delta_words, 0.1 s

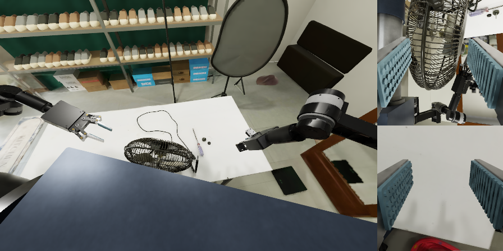R 263 556 290, -3 92 39, 88 -16 45, 49. L -364 477 293, 84 48 -24, 28 -2 96, 50. Base. Head 13 54. Camera 728, 0 81 58, 100 0 0

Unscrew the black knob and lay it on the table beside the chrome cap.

R left 48 down 18 near 12 ccw 1 tipleft 4 close 1 L right 3 down 24 near 3 tipnear 6 ccw 4 tipright 6 close 1 B500500500
